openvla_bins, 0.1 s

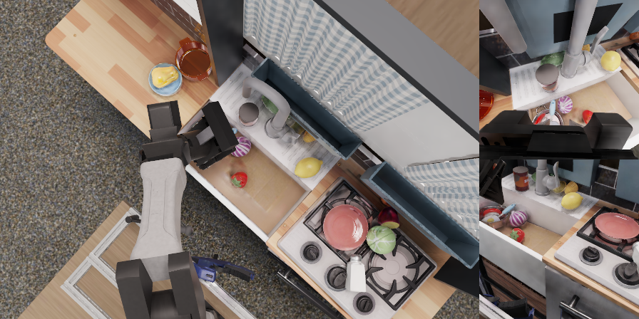R -50 -36 875, 63 -22 74, 44 89 -10, 41. Camera 879, 0 -8 -100

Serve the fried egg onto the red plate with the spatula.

127 126 132 129 129 128 142
